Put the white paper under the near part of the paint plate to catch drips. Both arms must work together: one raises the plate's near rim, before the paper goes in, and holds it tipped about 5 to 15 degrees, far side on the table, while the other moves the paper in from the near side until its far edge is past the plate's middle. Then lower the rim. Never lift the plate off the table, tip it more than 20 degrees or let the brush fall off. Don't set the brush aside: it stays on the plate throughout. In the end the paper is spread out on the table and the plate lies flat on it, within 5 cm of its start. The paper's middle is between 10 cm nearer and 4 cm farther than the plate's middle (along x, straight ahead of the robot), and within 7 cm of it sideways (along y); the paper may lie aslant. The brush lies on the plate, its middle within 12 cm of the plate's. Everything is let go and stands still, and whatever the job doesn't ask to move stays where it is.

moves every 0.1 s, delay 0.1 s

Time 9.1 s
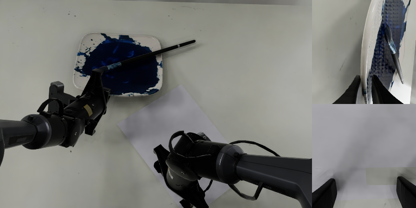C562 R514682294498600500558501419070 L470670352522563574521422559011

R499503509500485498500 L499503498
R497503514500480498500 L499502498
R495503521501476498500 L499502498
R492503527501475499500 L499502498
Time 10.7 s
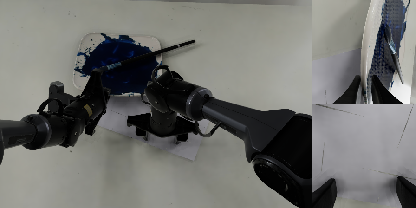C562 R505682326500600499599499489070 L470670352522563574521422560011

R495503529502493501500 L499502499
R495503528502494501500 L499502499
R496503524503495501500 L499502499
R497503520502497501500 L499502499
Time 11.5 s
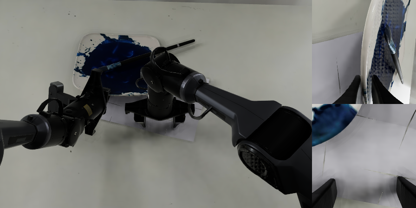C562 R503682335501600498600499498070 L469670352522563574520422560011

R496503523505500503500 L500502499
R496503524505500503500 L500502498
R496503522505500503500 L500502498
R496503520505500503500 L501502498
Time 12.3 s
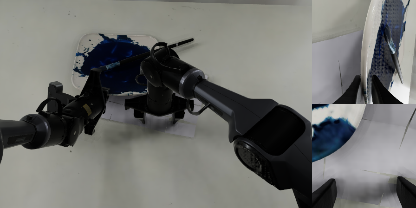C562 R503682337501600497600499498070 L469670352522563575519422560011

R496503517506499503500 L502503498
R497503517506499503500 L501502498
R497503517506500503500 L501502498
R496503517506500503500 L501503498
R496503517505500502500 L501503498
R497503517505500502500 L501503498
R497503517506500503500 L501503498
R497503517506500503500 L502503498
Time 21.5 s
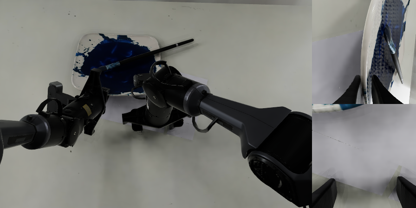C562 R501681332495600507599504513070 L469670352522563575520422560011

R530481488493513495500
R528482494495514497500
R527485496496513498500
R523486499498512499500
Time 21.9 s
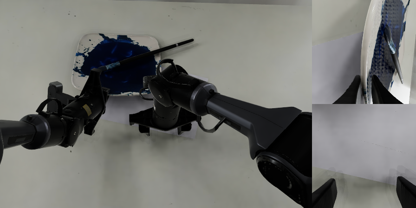C562 R507680328500600502600500504070 L469670352522563575520422560011

R519485500499510499500
R514485501499508500500
R514487501499507500500
R515488501499508500500
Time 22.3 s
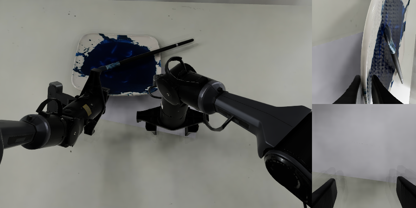C562 R511679328501600501600499496070 L469670352522563575520422560011

R516488501500508500500
R514488501500508500500
R510487502500506500500
R508487502500505500500
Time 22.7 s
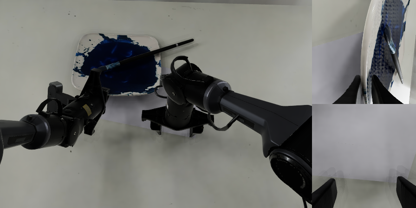C562 R514679328501600500600499491070 L469670352522563575520422560011

R507487502500504500500
R507487501500503500500
R506487501500503501500
R506487501500503500500
R507487502500503500500
R506487501500503500500
R506487501500503500500
R506487501
R506487501
R506487501
R506487501
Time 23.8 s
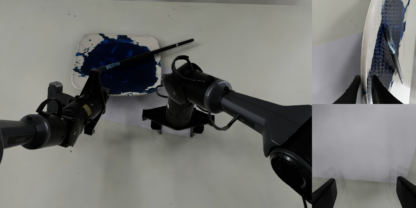C562 R514679328501600500599499490070 L469670352522563575520422560011

R505489502
R504493501
R502496500
R501497500
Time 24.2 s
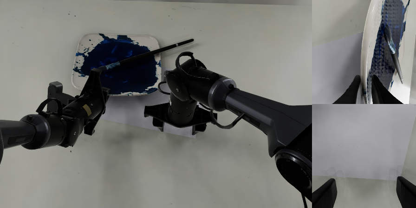C562 R515677329501600500599499488070 L469670352522563575520422560011

R501498500
R501498500
R501498500
R501498500
R501498500
R501498500
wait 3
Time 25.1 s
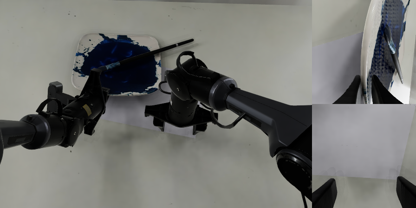C562 R515676328501600500599499488070 L469670352522563575520422560011

hold
R498500503
R496501506500501501500
R493505511500502500500
R492512513500503500500
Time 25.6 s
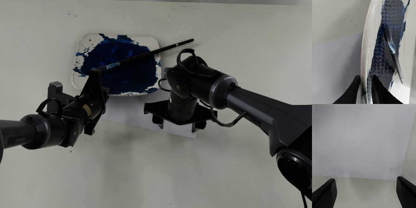C562 R514675331500600502599501487070 L469670352522563575520422560011

R493518510499503499500
R495520507499503499500
R497519505
R498517503499503500500
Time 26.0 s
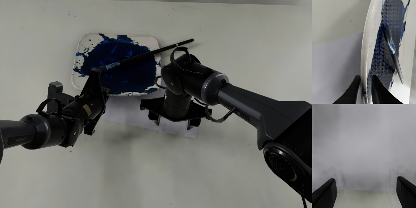C562 R512679333501600500599499484070 L469670352522563575520422560011

R498514503
R498511503
R498508502 L501500501
R497507502 L501500503
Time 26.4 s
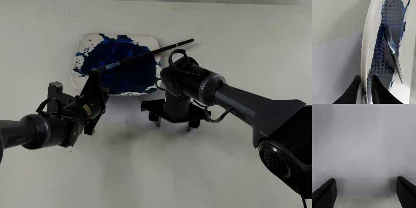C562 R513682333501600499598499482070 L469670352522563575520422560011

R498506501 L502500506
R498506501 L503499509
R498506501 L504499510
R498506501 L503499509
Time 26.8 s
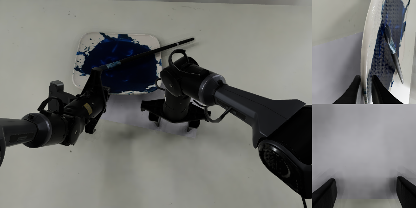C562 R513682334501600500598499482070 L469670353522563575520422559011

R498506501 L503499508
R498505501 L502499506
R498505501 L501499504
R498504501 L501499503
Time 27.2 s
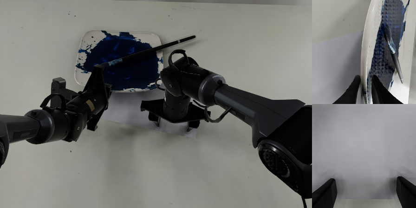C562 R513682334501600500598499482070 L470670355522562575519422559011

R498504501 L500499502
R498504501 L500499502
R498504501 L500499502
R498504501 L500499502
R499504501 L500499502
R499504501
R499504500
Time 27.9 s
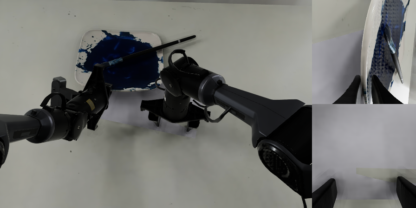C562 R513682334501600500598499481070 L471670355522563575520422559011

R499503500
R499504500
R499504500
R496503501
R493503501501498500500
R486503502501496501500
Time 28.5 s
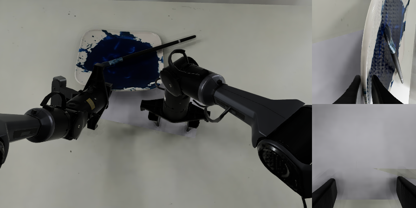C562 R512682334501600500598499481070 L471670356522563575520422560010

R479504503501494501500
R475504506501493501500
R475504505501493500500
R479504503501493500500
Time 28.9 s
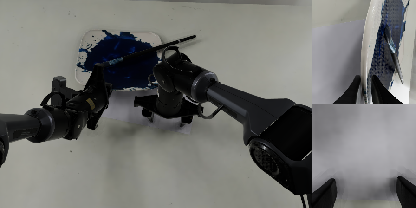C562 R506682338499600502599501484070 L471670356522563575520422560010

R483504502500494500500
R486505502500494499500
R488505502500494499500
R490505502500495499500
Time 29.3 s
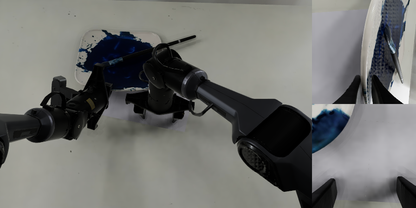C562 R503682340499600502599501486070 L471670356522563575520422560010

R491504502500495500500
R491505502500494500500
R492505502501493500500
R493505501501494500500
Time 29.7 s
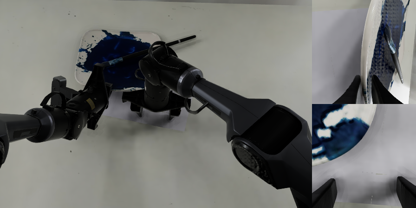C562 R501682341499600502599501490070 L471670356522563575520422560010

R494504500501496500500
R495504500501496500500
R496505499501497500500
R496505499500497500500
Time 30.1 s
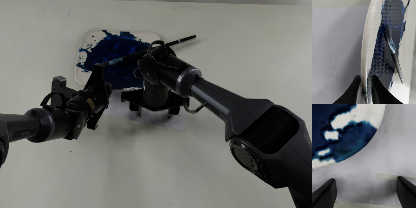C562 R500682342499600502600501491070 L471670356522563575520422560010

R496505499500497500500
R496504499501497500500
R497504499501497500500
R497505498500497500500
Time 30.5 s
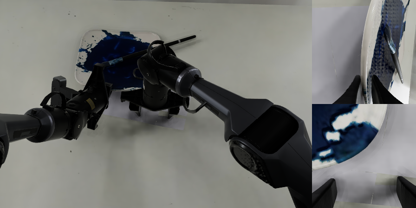C562 R500682342499600502600502491070 L471670356522563575520422560010

R497505498500497500500
R497505499500497500500
R497504499
R497505498
R497502497 L500500501501500500514
R497500495
R498493491 L502496504504500499519
R499486487 L506484513511500496511
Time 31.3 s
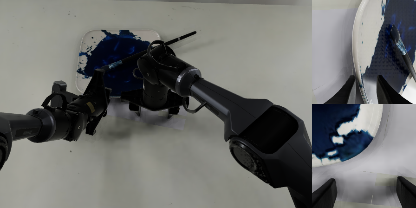C562 R500682342499600502600502492070 L469675353520568570522427565025

R504476479 L507481516513500496530
R510467474 L507480515513500495526
R518462472 L507480514513501495535
R524463472 L507480513513501495524
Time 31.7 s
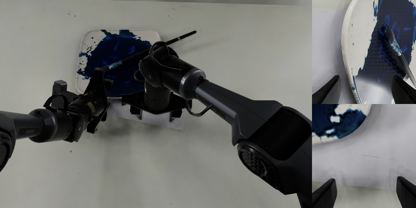C562 R502675336498600502600502493070 L470673355522563574521423560069

R519473478 L506483510511500496511
R522477479 L504488507508500497515
R527479477 L504488507508500497514
R523482480 L505489505507500497507
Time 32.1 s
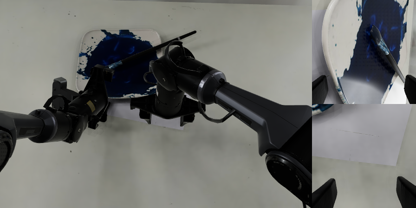C562 R509668329498600502600502493070 L471670357523558578519418554093

R523483483 L504492504505500497506
R525484483 L504493504505500497506
R523486484 L503493502505500498500
R518488488 L502494499504500498500
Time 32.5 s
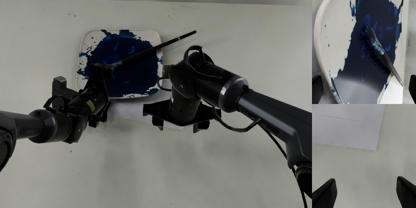C562 R515665324498600502600502493070 L471670358523556579519417553098

R511491493 L501494494504500498500
R507493495 L499493489504500498500
R505494496 L497491481503500498500
R504494496 L496488476503500498500
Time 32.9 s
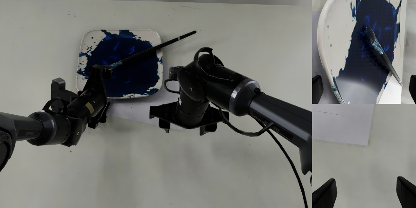C562 R518664323498600502600502493070 L470669356524555580518416552098

R504494496 L495482471
R504494496 L495479471503500499500
R504494496 L498477482504500498500
R504493496 L500473488505500498500
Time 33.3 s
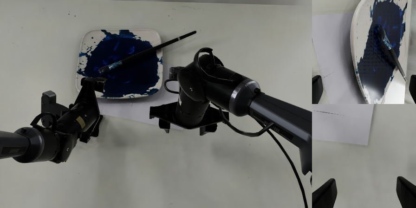C562 R518664323498600502600502493070 L466669346523558578519418555098

R504493497 L501470492506500497500
R504495497 L502468494507500497500
R504496497 L503470496508500497500
R504496497 L503473498508501497500
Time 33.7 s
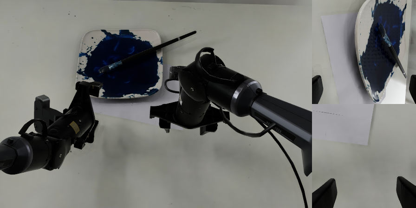C562 R518663323498600503600503494070 L465665341522559577520419556098

R504496497 L504475500507500497500
R504496497 L504475500507500497500
R504496497 L504474501507500497500
R503497497 L503474501508500497500
